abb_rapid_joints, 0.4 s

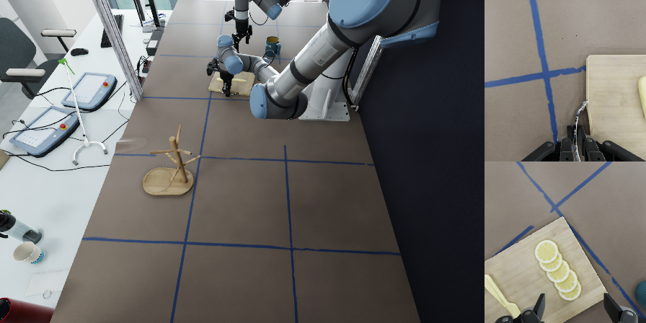R joints 43 -76 112 -92 117 96, 432 -322 121, -1 0 -100, -64 -77 0, 88. L joints -30 -153 -58 -102 -110 -59, 502 -39 13, 0 0 -100, -16 -99 0, 15. Camera 379 1117 999, 2 -58 -82, -100 -4 0
T_ROB_R: MoveAbsJ [42.6,-75.5,112.1,-91.6,117.4,96.4], vmax, fine, tool0;
T_ROB_R: g_MoveTo 87.8;
T_ROB_L: MoveAbsJ [-30.2,-152.7,-57.7,-102.4,-110.1,-59.1], vmax, fine, tool0;
T_ROB_L: g_MoveTo 14.6;

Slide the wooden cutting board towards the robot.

T_ROB_R: MoveAbsJ [42.5,-73.8,109.2,-90.4,117.3,98.3], vmax, fine, tool0;
T_ROB_L: MoveAbsJ [-30.2,-152.7,-58.2,-101.8,-110.1,-59.1], vmax, fine, tool0;
T_ROB_L: g_MoveTo 0.2;
